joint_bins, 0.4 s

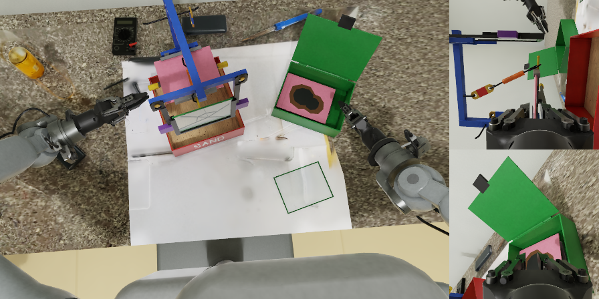R joints 7 -6 -85 118 136 18 -4, 453 -334 127, 82 25 -51, -28 -61 -74, 21. L joints 154 36 -62 -78 30 -23 -70, 494 176 181, 37 -93 1, -3 -2 -100, 19. Camera 129 1 1044, 24 -2 -97, -7 -100 0

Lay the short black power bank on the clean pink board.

128 128 128 128 128 128 128 62 119 99 138 103 118 122 136 79
